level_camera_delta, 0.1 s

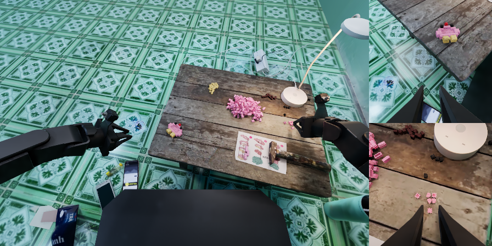R 422 531 300, -5 79 61, 100 3 5, 21. L -198 506 244, 62 67 42, 56 0 -83, 22. Base. Camera 570, 0 87 50, 100 0 0

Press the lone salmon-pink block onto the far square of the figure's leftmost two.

R501502499499500500501 L500500500 B500500500
